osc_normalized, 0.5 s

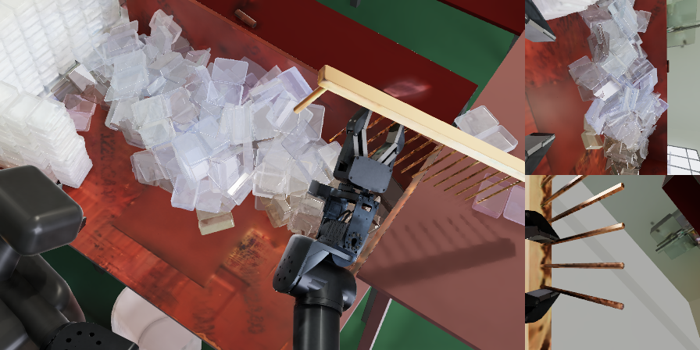R 609 -298 587, 82 31 49, -55 65 51, 61. L 248 233 152, 94 -14 -31, -15 -99 -1, 107. Camera -42 -631 1457, 41 38 -83, 69 -73 0

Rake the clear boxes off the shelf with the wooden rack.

[-0.370, 0.631, 0.016, 0.016, 0.032, -0.006, 0.64, 0.000, 0.000, 0.000, 0.000, 0.000, 0.000, -1.00]
